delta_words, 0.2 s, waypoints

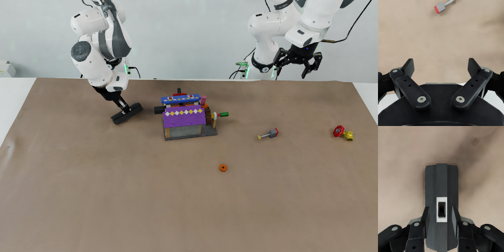R -254 806 697, 20 96 17, 66 0 -75, 34. L 391 602 694, 0 100 0, -99 0 16, 88. Camera 853, 2 80 60, 100 -3 0

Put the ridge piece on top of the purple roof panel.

R down 4 near 1 tipaway 0 close 1 L right 0 tipaway 0
